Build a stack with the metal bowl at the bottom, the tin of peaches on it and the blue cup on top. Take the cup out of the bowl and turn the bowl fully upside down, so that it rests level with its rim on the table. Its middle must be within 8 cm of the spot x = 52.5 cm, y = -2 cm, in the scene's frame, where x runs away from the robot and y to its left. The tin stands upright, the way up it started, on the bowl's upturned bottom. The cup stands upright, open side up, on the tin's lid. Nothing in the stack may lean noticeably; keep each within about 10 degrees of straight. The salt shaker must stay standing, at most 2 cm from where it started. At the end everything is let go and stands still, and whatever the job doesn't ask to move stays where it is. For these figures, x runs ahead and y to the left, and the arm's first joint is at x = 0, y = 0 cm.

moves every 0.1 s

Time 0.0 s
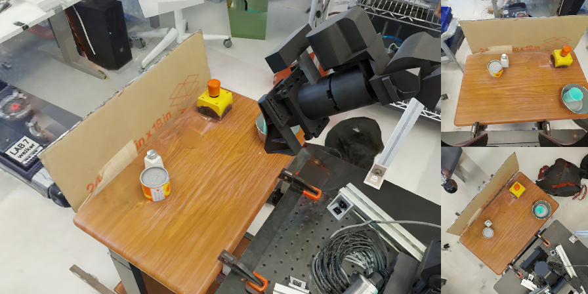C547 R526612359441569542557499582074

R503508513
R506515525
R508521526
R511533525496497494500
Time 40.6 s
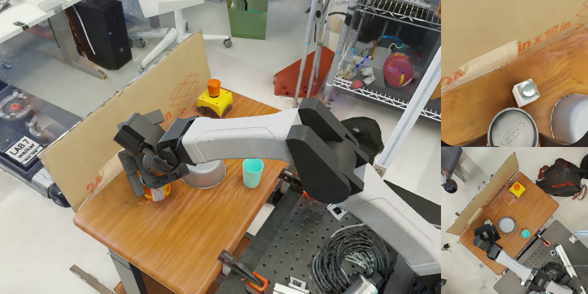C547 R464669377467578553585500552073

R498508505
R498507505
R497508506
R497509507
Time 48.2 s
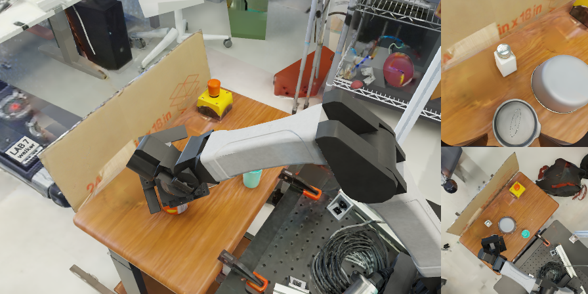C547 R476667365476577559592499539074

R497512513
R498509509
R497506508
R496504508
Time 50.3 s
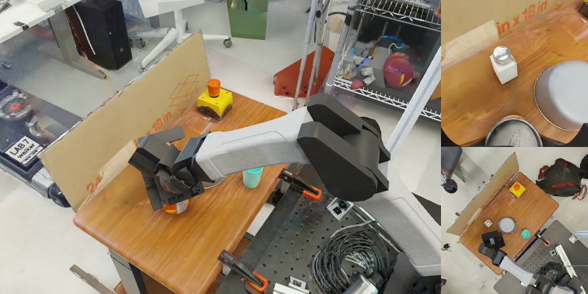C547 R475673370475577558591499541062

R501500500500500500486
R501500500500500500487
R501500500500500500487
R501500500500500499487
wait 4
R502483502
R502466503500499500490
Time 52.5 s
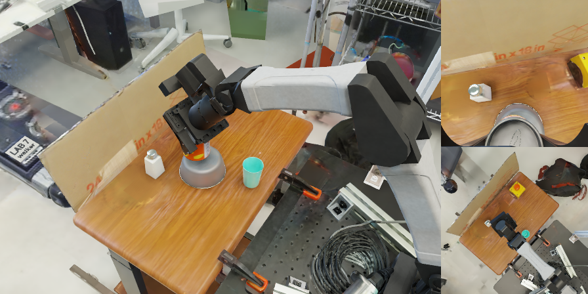C547 R486653394456579544569499572062

R508499501500494501490
R507500501501494501490
R506502499500495501490
R506503499500495501490
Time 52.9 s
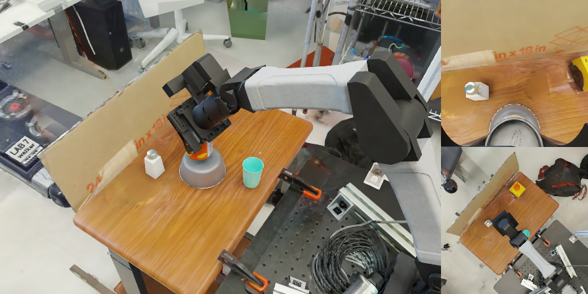C547 R488655395454578541566499576062

R506502500500495501490
R507502498500496500490
R506501497
R504500495
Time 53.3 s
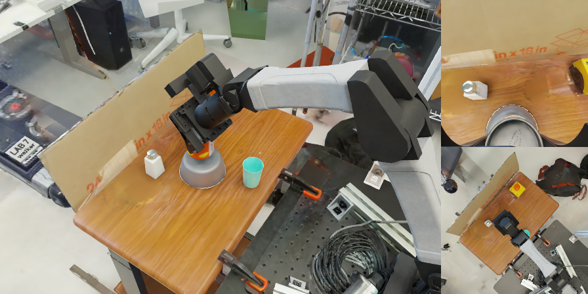C547 R488655397452578540563499578062

R503499495
R503499495
R503499495
R503498496
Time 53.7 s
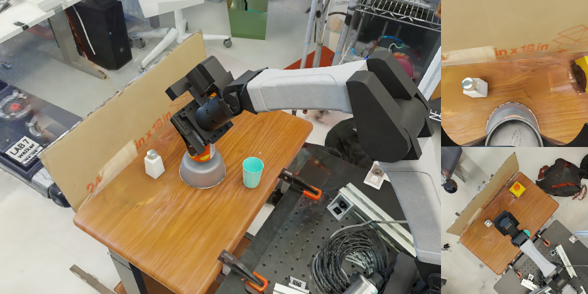C547 R489657396452579539562499578062

R501494498
R500491500
R499489501
R499490501
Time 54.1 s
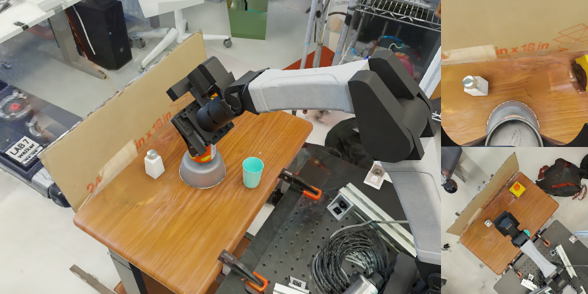C547 R490657395452579539562499578062

R499494501
hold
hold
R500502500
R500502500
R500502500
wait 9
R500506501
R499509501
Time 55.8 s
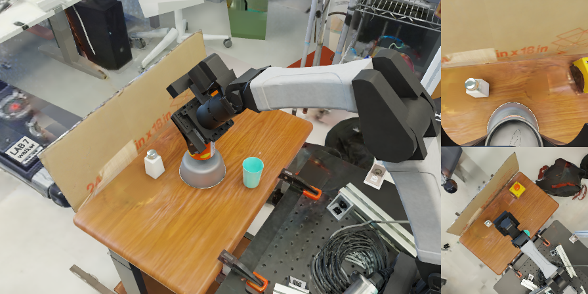C547 R489655396451577540562499578062

R500512501
R501516500
R502520499
R504524498497500498490
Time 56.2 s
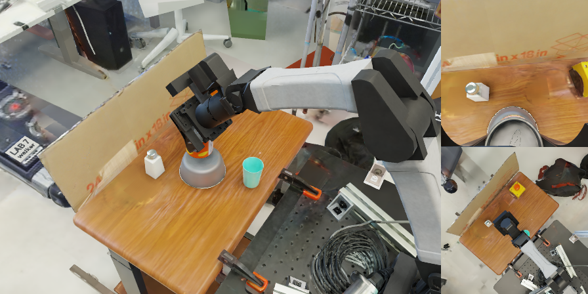C547 R488654397449575541562499578062

R504526498497500497490
R505525497497500497490
R505523497497501497490
R505520497497501497490
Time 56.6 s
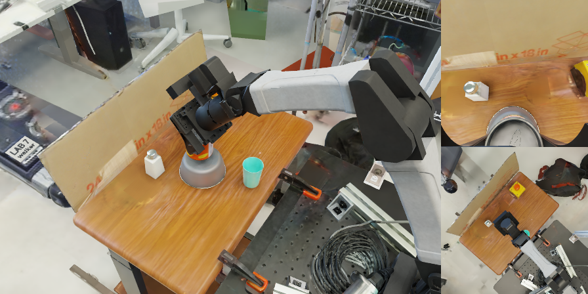C547 R488656396449576541562499578062

R504519498497501497490
R504519498497500497490
R504518498497500497490
R504515498498500498490
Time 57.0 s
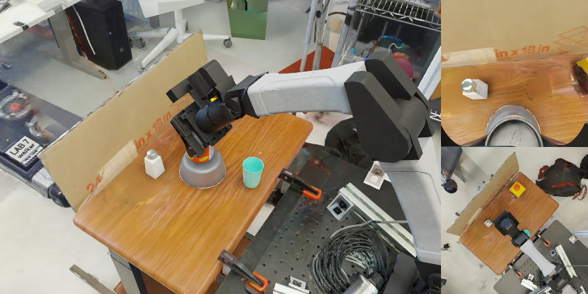C547 R489659396450577540562499578062

R503509499
R501503500
hold
hold
hold
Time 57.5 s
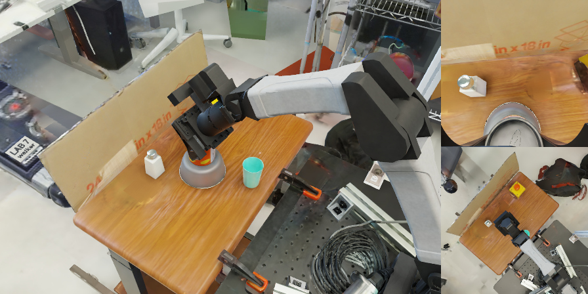C547 R489661396451578539562500578062

R500500500500500500514
R500500500500500500513
R500500500500500500511
hold
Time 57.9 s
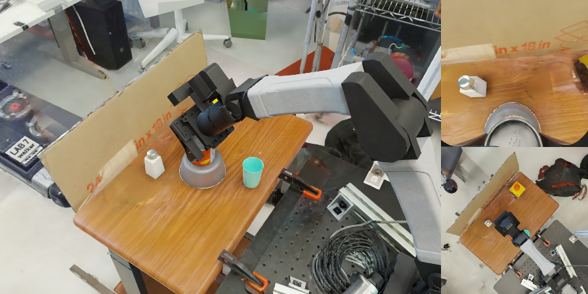C547 R489660396451578539562500578074

hold
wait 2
R510488493
R521475486500501500500
R530468480500502500500
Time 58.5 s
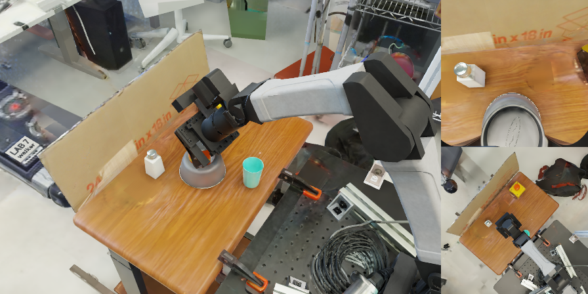C547 R494663392454581537562500578074

R531455482503503503500
R531453484505504505500
R522464489504504504500
R524475489503504503495
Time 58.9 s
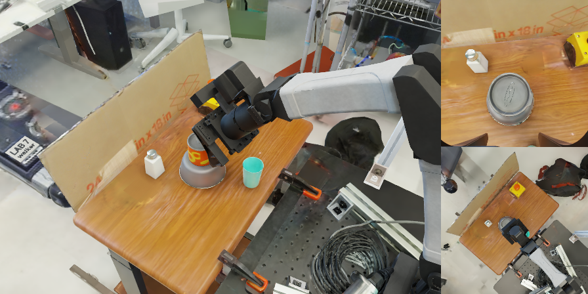C547 R503654386453580538563500578072

R530481487502505503495
R538482483502505502500
R525478491503505503500
R524479492504504504500
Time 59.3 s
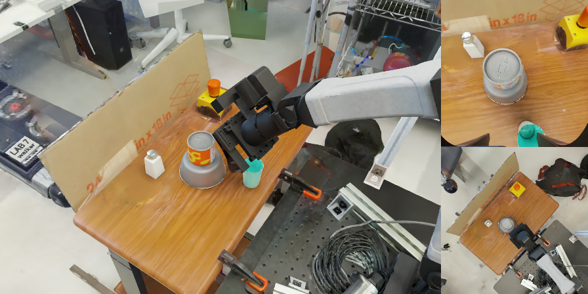C547 R513653381455580539565500576069

R525484492504504504500
R530489490503505502500
R525488493503504502500
R518487495503503503500
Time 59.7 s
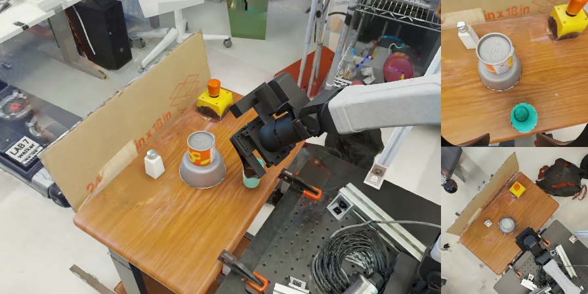C547 R522654378456580540567500574068

R512491500503503503500
R508494503503502503500
R506496503503502502500
R506497503503502502500
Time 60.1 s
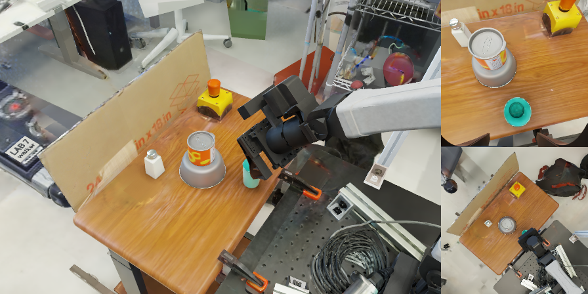C547 R525655378456579542569500572068

R505496503503501502500
R506497503
R505497503502501501500
R503496502
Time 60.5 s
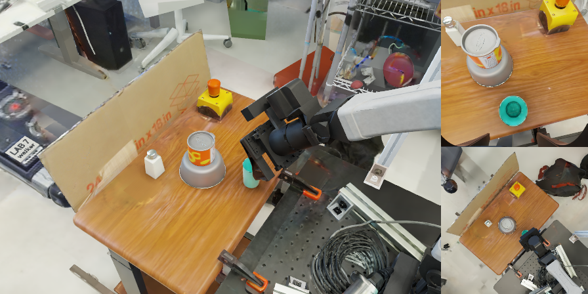C547 R527657379456579543570500571068

R501494501
R501494501
R501494501
R501494500
R501494500
R500494500
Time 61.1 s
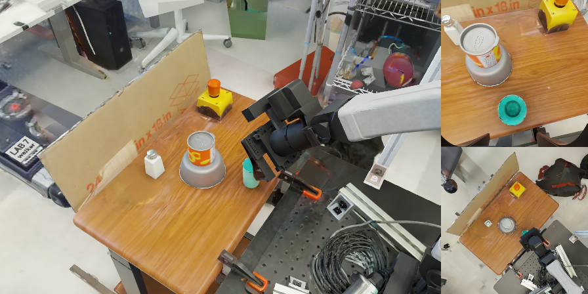C547 R527657379457579543571500571068

R499493501
R499493501
R499495501
R500497500
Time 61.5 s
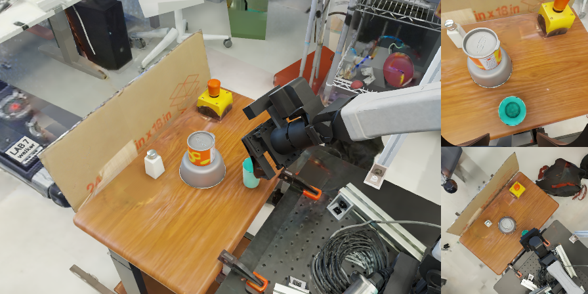C547 R527655379456578544570500571068

hold
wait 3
R495510506
R490518511
R491520509
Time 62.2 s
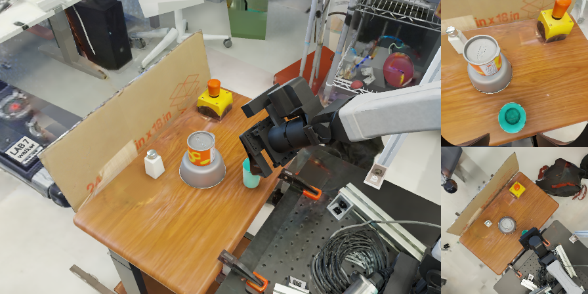C547 R525657381454576546570500571068

R492525508497500497500
R490520511
R488517512
R488513513
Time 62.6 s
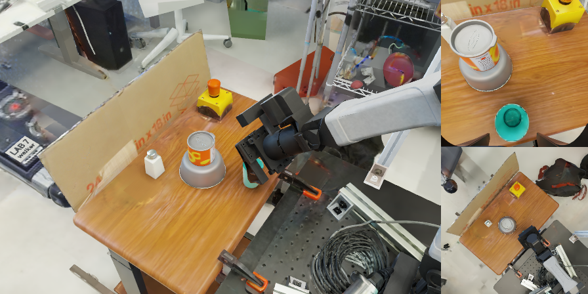C547 R525663382456578544570500571068

R488507512
R488506512
R489507511
R489508511
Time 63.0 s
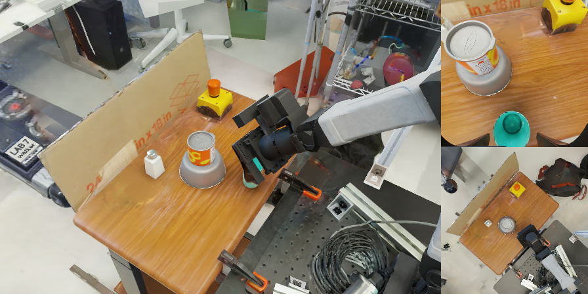C547 R523665384456578544570500571068

R490508510
R489508511
R490506510
R491505509
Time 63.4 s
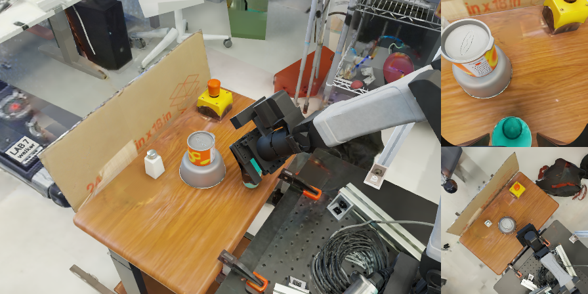C547 R522667385456578544570500571068

R492503507
R492502507
R493502507
R493502507
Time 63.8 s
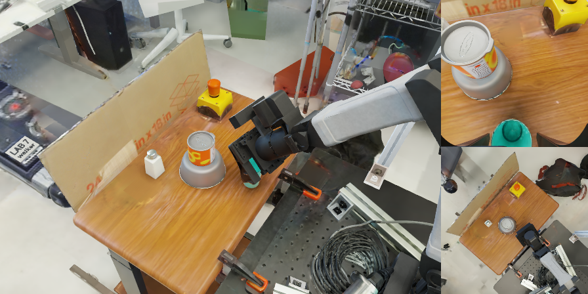C547 R521667386456578544570500571068

R495502505
R497501503
R498501502
hold
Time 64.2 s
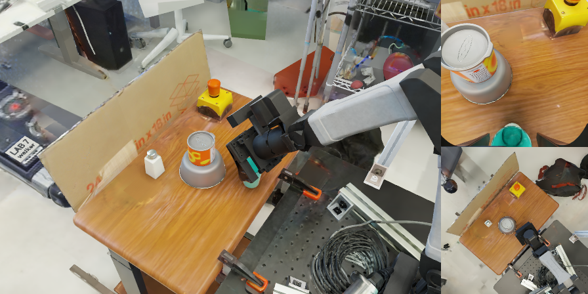C547 R520668387456578544570500571068

hold
hold
hold
hold
R500499500500500500469
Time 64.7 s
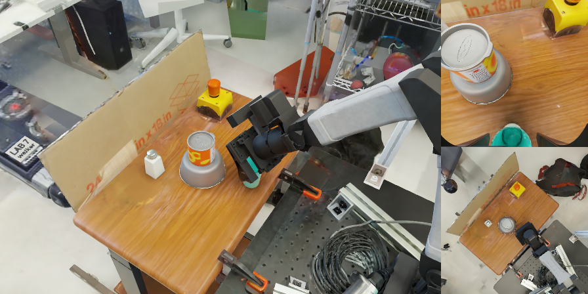C547 R520668387456578544570500571068

R500500500500500500469
R500500500500500500483
R500500500500500500493
R500500499500500500493
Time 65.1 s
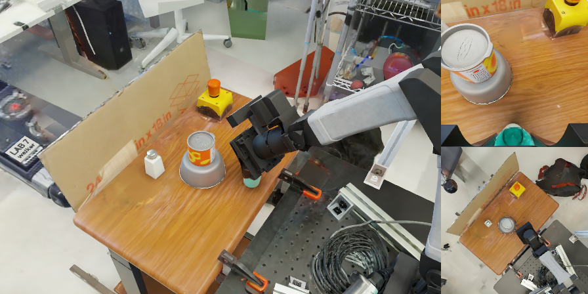C547 R520668387456578544570500571045

R500500499500500500493
R500484500
R500468500
R498447500
R493429503504499504490
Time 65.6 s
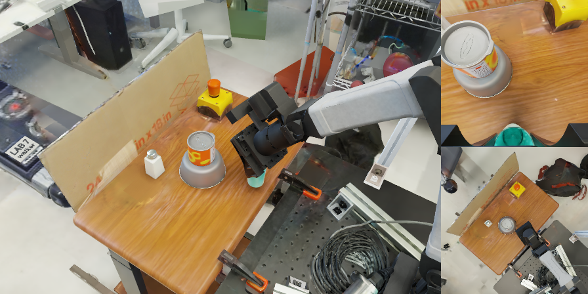C547 R521662385460582540570500571045

R481421506506498506490
R473425506505496506490
R466444505504496504490
R462460504503495503490
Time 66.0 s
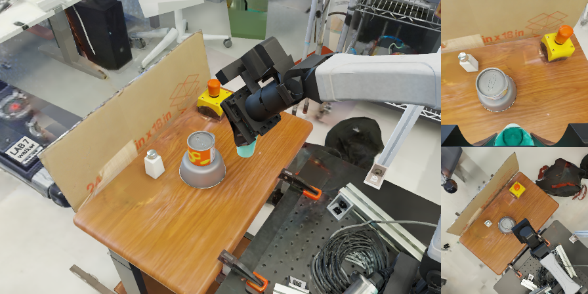C547 R512640389454577543568500573045

R464476505501496501490
R467492506498497499490
R470497507498498498490
R472497508
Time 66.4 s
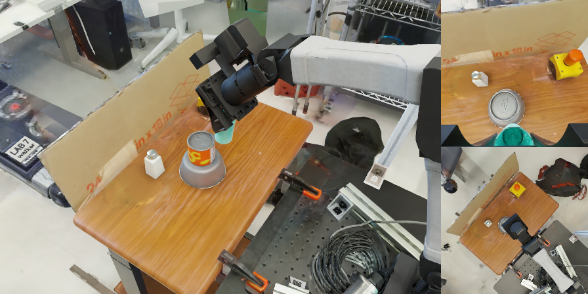C547 R501635392452578541565500576045

R476495505500498500490
R485496502
R489500501
R490504501
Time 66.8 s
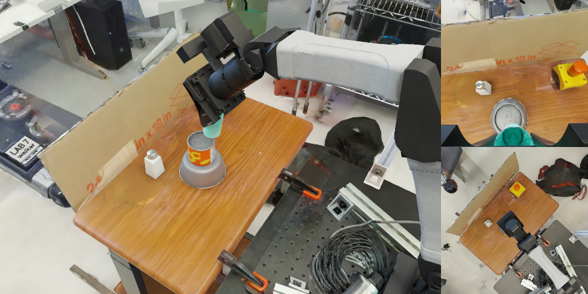C547 R496634395451577541564500577045

R489506501
R491506500
R492505499498499498490
R492503500
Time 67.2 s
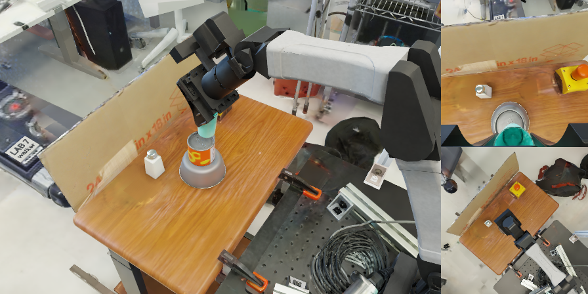C547 R492635396451577540563500578045

R491503500
R492504499
R494504497
R497504495
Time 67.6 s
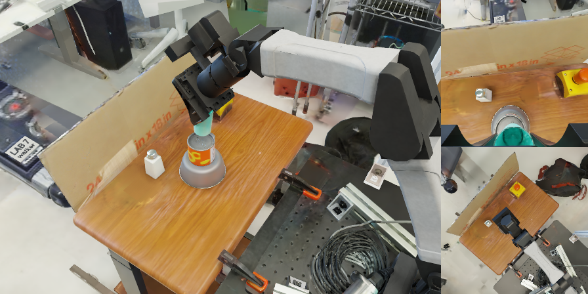C547 R490635398451577540563500578045

R498503495
R499503495
R499503495
R499503495
R499502496
R499501498
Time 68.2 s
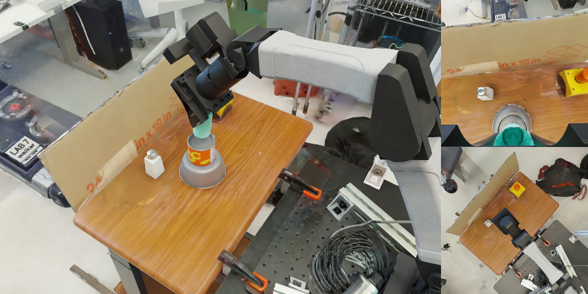C547 R490636396451578539562500578045

hold
hold
hold
R500505500
R500508500
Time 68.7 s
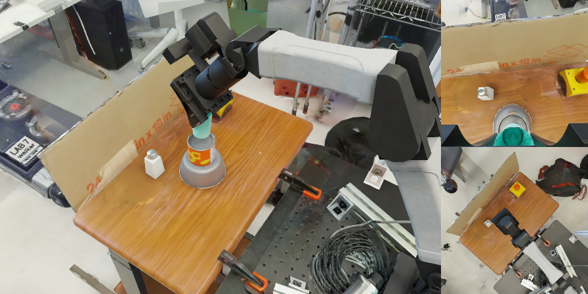C547 R489636396451578539562500578045

R500511500
R501515499
R503520498
R504523496
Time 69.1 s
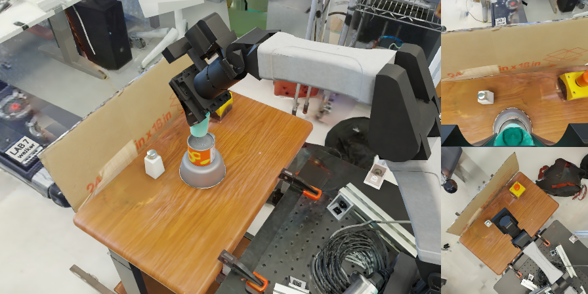C547 R488636397449576541563500578045

R504523496498500497490
R505519496498500497490
R505516496
R505514496
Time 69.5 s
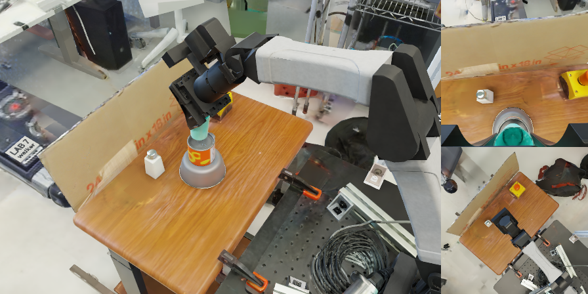C547 R488638397450577540563500578045

R505513497
R505513497
R504512497
R504510497
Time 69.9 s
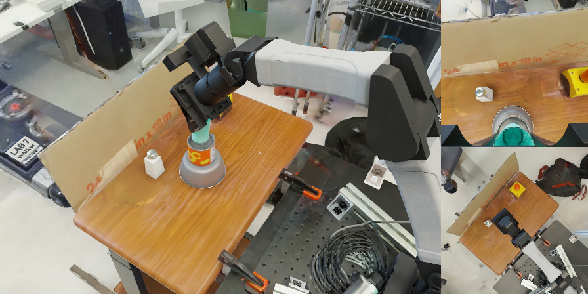C547 R489640397451578539563500578045

R502505498
R501502499
hold
hold
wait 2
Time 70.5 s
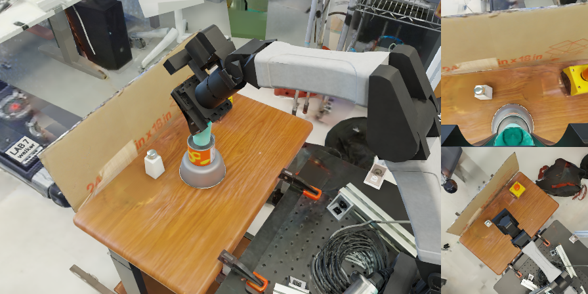C547 R489642396452578539563500578045

R500499500501500501521
R500499500501500501521
R501499499500500500516
R500495500
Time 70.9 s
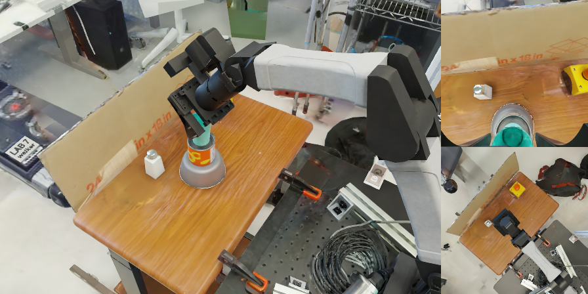C547 R489643396452578539563500578064

R500494501
R500494501
R500494501
R506480495
R513465490
R524453481
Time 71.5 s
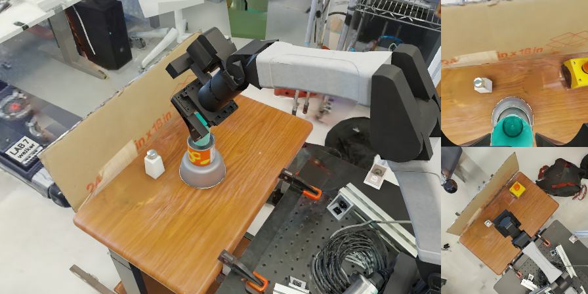C547 R493641393454581537563500578064

R531444476504500505500
R529458477503500504500
R522478483
R515498488
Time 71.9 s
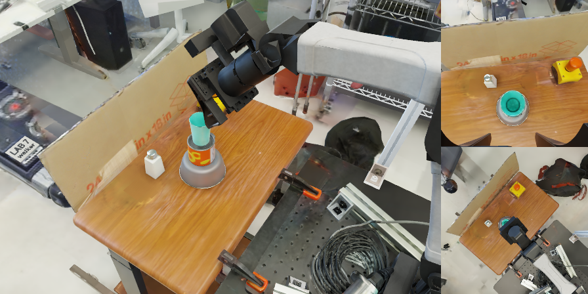C547 R500626387450577540563500578064

R513507490
R510504493
R508495494
R507491495
